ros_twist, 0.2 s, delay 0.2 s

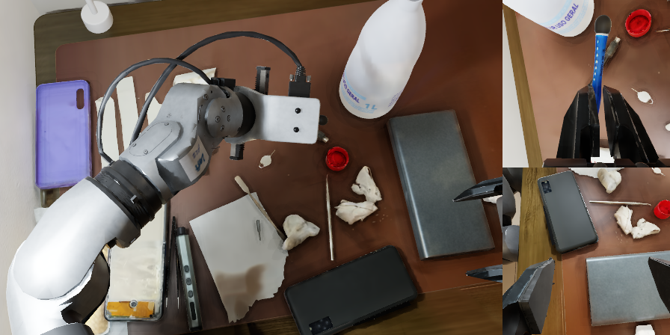R 170 -240 113, 12 69 -71, 99 -14 3, 79. L 368 -63 100, 25 -57 -78, -85 25 -46, 8. Camera 105 29 712, 31 -7 -95, -21 -98 0

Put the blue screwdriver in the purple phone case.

right_twist: {linear: {x: 0.000, y: 0.000, z: 0.000}, angular: {x: 0.00, y: 0.00, z: 0.00}}
right_gripper: {position: 0.080}
left_twist: {linear: {x: 0.079, y: 0.083, z: 0.019}, angular: {x: -0.17, y: -0.06, z: 0.70}}
left_gripper: {position: 0.000}
